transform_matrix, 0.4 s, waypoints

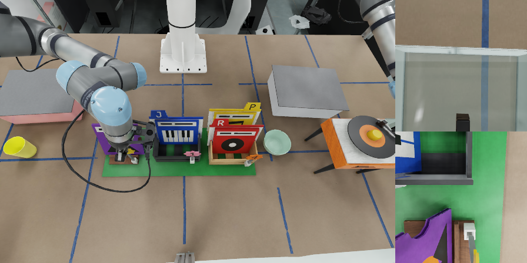R 624 -211 167, 0 -21 -98, 100 -3 0, 4. L 566 920 117, 0 1 -100, 100 -3 0, 36. Camera 853 14 801, -42 6 -91, 5 100 4
right matrix: 0.033 0.999 -0.003 0.624 0.977 -0.033 -0.212 -0.211 -0.212 0.004 -0.977 0.167; gripper: 0.004
left matrix: 0.032 0.999 0.005 0.566 0.999 -0.032 0.006 0.920 0.006 0.005 -1.000 0.117; gripper: 0.036

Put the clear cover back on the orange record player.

right matrix: 0.035 0.999 -0.002 0.623 0.978 -0.034 -0.204 -0.213 -0.204 0.005 -0.979 0.153; gripper: 0.000
left matrix: 0.030 1.000 0.003 0.565 1.000 -0.030 0.001 0.921 0.001 0.003 -1.000 0.099; gripper: 0.000
